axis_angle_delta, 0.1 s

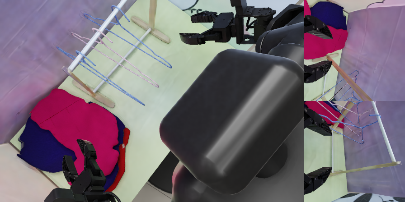R 259 -311 325, 83 25 -50, 11 -95 -29, 89. L 312 230 316, 82 -27 -51, -11 -94 32, 63. Camera 127 76 1012, 11 -16 -98, -82 -58 0

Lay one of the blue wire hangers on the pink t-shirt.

right position: 0.1 0.6 -0.1; rotation: 0.89 -0.06 -0.45 5.4; gripper: 8.8
left position: -2.2 0.7 -0.7; rotation: -0.91 0.31 0.27 5.0; gripper: 6.2
